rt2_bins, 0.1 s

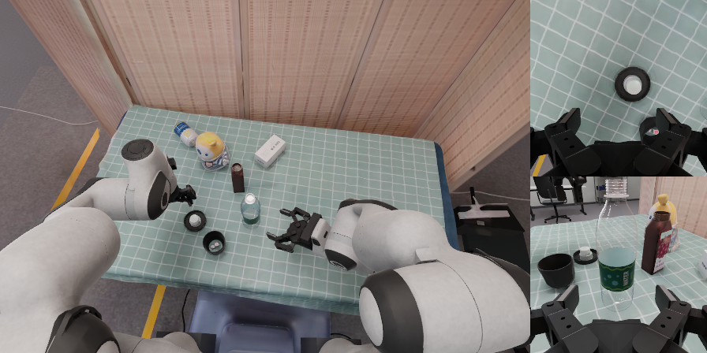R 397 -39 122, 44 83 -35, 88 -47 0, 85. L 419 282 174, 1 -1 -100, 31 -95 1, 85. Camera 63 7 1041, 48 -1 -88, 3 -100 2

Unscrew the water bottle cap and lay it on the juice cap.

0 128 128 128 128 128 128 0 128 128 127 128 128 128 0
